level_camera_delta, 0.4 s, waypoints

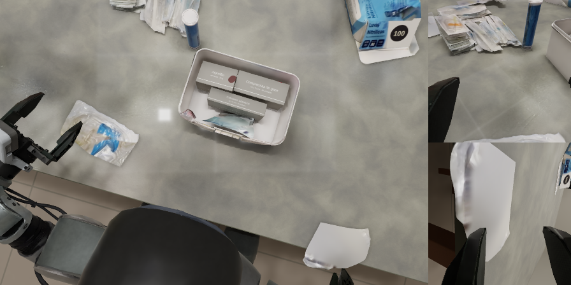R 260 644 -231, 8 50 86, 6 -87 49, 40. L -270 523 89, 59 25 77, 80 -3 -60, 82. Camera 695, 0 100 7, 100 0 0

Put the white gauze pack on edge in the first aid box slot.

R492509484508500499500 L500500500500500500501
